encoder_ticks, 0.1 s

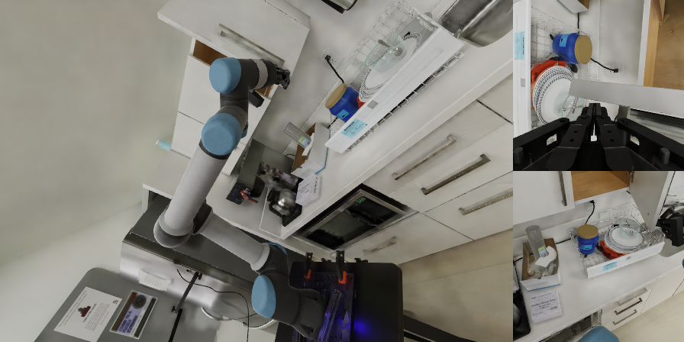R joints -237 -77 81 -117 -33 -152, 625 -347 496, 82 27 -50, 48 15 87, 1. Camera -5 -777 551, 49 86 -16, 30 -34 -89
-654,1169,2968,720,1672,313,1

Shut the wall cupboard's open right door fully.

-635,1142,3005,677,1662,354,0
